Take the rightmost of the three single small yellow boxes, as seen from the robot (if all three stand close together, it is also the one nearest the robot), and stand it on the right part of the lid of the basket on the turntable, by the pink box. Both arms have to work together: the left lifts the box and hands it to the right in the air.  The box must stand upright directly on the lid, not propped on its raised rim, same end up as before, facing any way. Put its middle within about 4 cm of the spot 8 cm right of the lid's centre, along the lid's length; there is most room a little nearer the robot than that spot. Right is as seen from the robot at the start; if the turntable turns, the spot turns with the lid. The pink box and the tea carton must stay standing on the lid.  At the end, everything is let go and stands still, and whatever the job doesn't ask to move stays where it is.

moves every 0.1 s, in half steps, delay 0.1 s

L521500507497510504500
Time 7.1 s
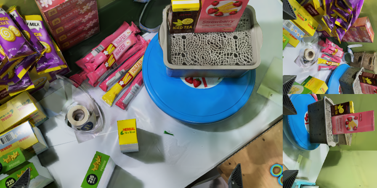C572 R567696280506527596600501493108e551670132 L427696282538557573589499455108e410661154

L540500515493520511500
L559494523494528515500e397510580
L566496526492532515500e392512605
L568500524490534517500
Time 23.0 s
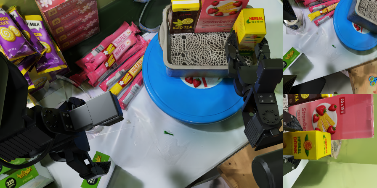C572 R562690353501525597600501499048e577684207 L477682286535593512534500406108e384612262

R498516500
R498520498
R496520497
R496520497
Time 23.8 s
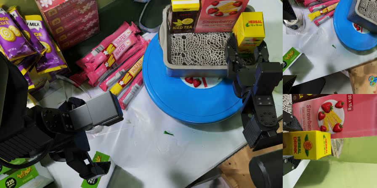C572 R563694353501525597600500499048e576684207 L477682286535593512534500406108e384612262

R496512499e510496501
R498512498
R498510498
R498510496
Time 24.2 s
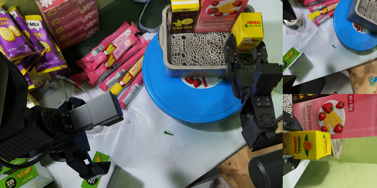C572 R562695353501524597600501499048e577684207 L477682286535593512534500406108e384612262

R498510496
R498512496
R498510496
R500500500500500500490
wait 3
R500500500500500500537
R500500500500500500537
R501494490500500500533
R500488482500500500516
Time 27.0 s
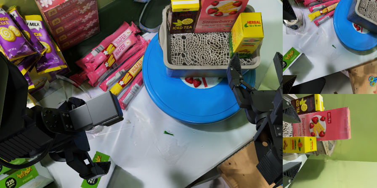C572 R562674333501525597600501499084e584683195 L477682286535593512534500406108e384612262

hold
hold
hold
hold
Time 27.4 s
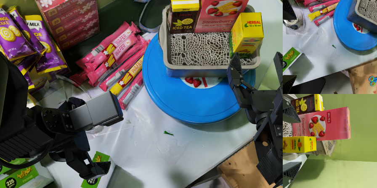C572 R562674333501524597600501499084e584683195 L477682286535593512534500406108e384612262

hold
hold
hold
hold
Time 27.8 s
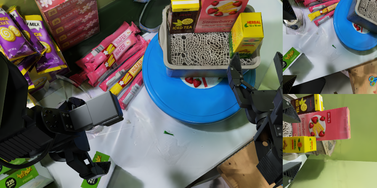C572 R562674333501524597600501499084e584683195 L477682286535593512534500406108e384612262

hold
hold
hold
hold
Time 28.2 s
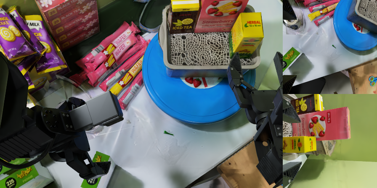C572 R562674333501524597600501499084e584683195 L477682286535593512534500406108e384612262

done
